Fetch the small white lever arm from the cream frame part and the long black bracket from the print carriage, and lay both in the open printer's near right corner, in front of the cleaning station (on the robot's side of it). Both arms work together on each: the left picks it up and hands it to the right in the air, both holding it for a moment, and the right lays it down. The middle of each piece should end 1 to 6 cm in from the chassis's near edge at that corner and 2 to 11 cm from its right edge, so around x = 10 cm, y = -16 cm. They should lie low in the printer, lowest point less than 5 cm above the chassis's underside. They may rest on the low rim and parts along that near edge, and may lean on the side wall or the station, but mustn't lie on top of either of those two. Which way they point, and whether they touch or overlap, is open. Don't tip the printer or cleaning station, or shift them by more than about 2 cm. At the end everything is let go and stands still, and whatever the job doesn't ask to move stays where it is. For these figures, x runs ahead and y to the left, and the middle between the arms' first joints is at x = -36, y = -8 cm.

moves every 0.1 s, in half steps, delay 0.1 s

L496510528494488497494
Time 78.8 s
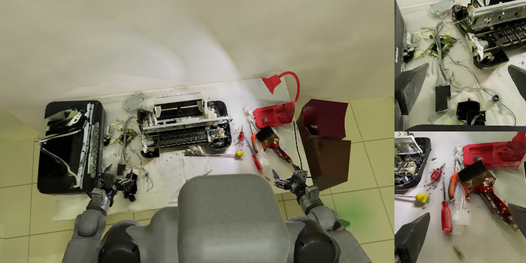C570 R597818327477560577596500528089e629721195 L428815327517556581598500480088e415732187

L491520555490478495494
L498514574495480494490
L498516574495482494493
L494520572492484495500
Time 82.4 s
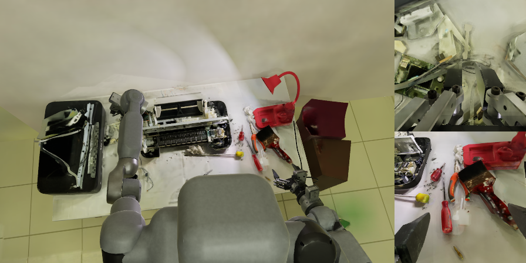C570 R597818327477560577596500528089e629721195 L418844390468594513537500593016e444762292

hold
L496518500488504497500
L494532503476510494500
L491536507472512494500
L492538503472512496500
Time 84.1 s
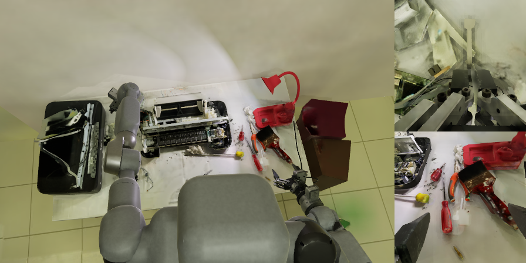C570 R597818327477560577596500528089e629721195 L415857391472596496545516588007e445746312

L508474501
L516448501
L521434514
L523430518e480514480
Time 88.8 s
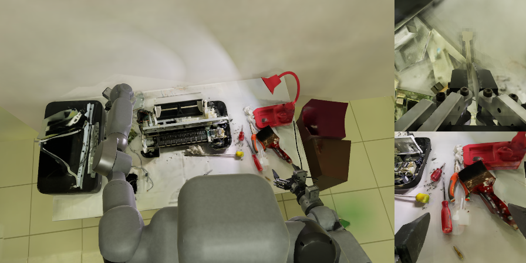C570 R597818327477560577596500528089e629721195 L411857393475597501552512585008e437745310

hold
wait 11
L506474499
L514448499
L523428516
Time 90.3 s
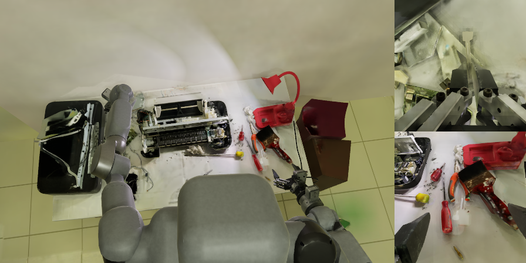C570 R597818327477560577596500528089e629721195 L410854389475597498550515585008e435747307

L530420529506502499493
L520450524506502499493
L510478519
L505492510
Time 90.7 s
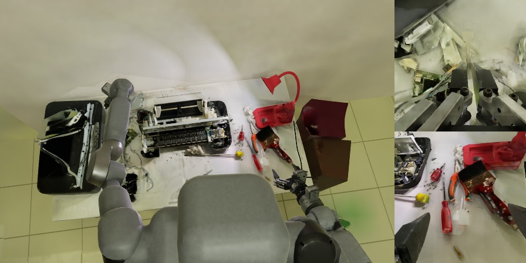C570 R597818327477560577596500528089e629721195 L413845391475597500551513585008e432749304

L505492512
L505490512
L505490512
L505492510
L501496506
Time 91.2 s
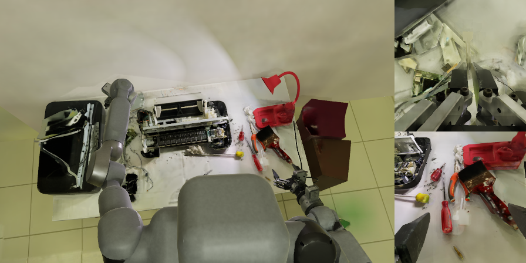C570 R597818327477560577596500528089e629721195 L413844392475597500551513585008e432750303

L502498504
hold
hold
hold
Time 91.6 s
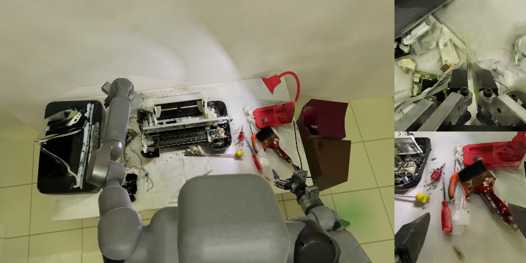C570 R597818327477560577596500528089e630721196 L414844392475597501551512585008e430750301

hold
R471500510500488498495 L506482478500514498493
R442500517498474498495 L510462457502528498493
R450498516498480498500 L505468468504522498493
R454498518500484498495 L521468470504518498493e444500453
R438500519500482498495 L530462458502520498493e432492448
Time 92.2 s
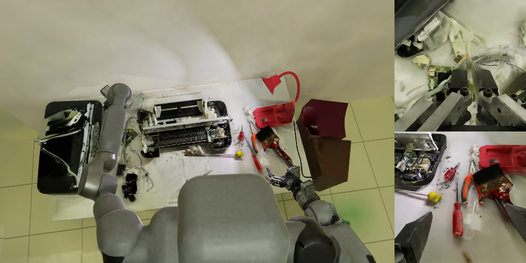C570 R587819330468561572591499541083e633722202 L417837385479598506563509577008e422754291

R430498524500478498500 L527460448502526502493
R448496518500484500500 L527474466502518500493
R452496518500486500500 L537480469502518498493e458484472
R440500519500482498500 L546478460502520498493e448474471
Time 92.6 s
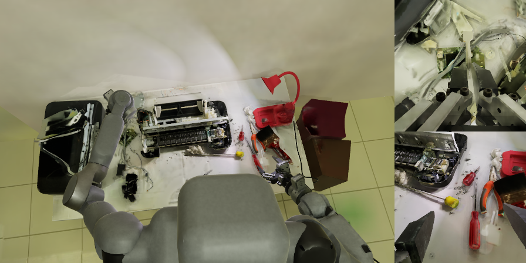C570 R576819333460562568586498552079e636726209 L422831377481598509573508568008e413752283

R430498524500478498500 L550476454502524500493
R450496518500486498500 L541486467500518498493
R452496518502486498492 L545494472500518498493
R438498517500482498492 L555494469502520500493e470474495
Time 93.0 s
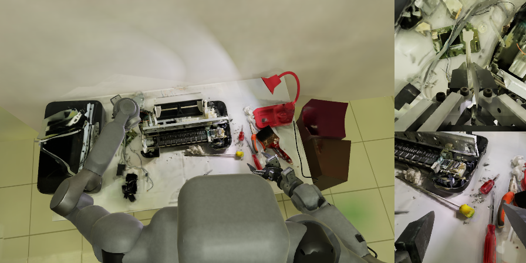C570 R565819336453563562579497562078e637731216 L430827371483598513581506558008e406749279

R432498524500480498494 L569496464502524498493e466468499
R454498520500486500500 L544496478500518500493
R458498519500486500495 L546498480500516500493
R450502516498482498500 L558498477502520498493e487482507
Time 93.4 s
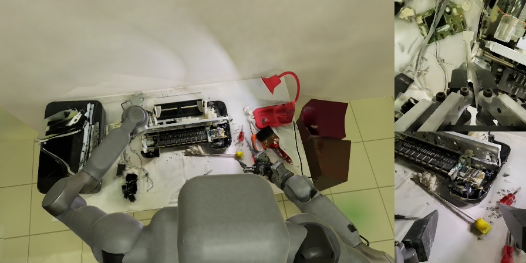C570 R554819339447564556571497571070e637737224 L441827366486598516588505547008e402745278

R440498521500480498500 L573502470502524496493e485476511
R460498519502486498500 L544500478500516500493
R460498517500484498500 L546500480500518500493
R452502516498478498500 L558500477502524498493e493482515
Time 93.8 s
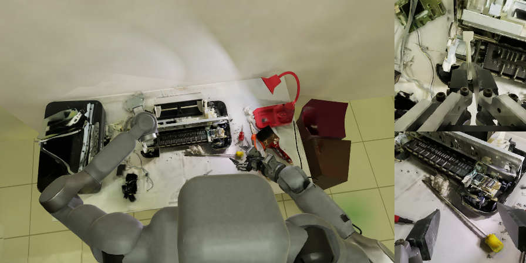C570 R545819342441565548561496579067e636742233 L452827361489598519594504535008e400743280

R450496522500480498500 L564500473502524496493e490476519
R452498522500478498492 L559500473502526498493
R444498519500472498492 L563500473502532498493
R464500519500482496494 L548502478500524498493e496480520
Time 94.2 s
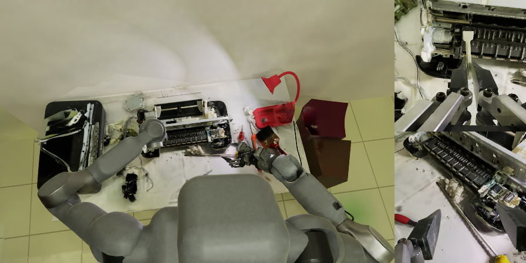C570 R534819345435566536545496589061e634746244 L466827356496597522599501515008e400740283

R464498519500480498494 L546500480502524498493e494472526
R455500514498472498495 L548498480504530498493
R456498522500468496492 L555502473502536498493
R458498521500468496494 L550502474502536498493
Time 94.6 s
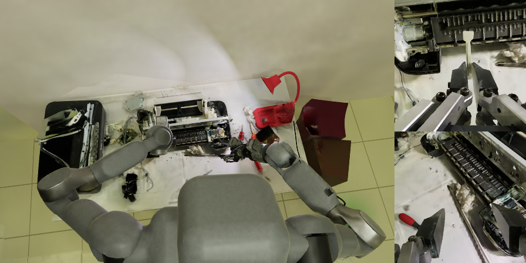C570 R526819347430568523528496596054e631750256 L476827352503597524600499495008e399736286

R464498521500470496493 L546500480502536496493e494468528
R464498519500468496495 L542500479502536496493e491458533
R468498517500468496493 L529500486502536498493
R473498516500468496495 L530502482502534498493
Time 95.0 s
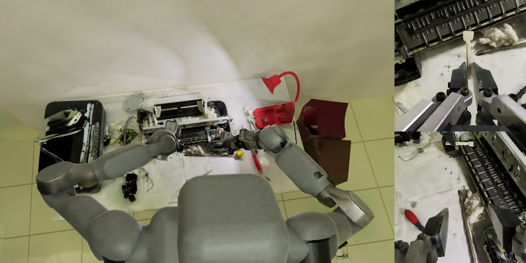C570 R519819349429570505504497600046e625751271 L486827349513596524595495468008e399732290

R477500514500468496492 L523502486502534498493
R479500516498470496494 L523502484502536498493e494458528
R481500514498470496492 L519500490504534498493e495444538
R481500512500468496495 L515502491502534498493
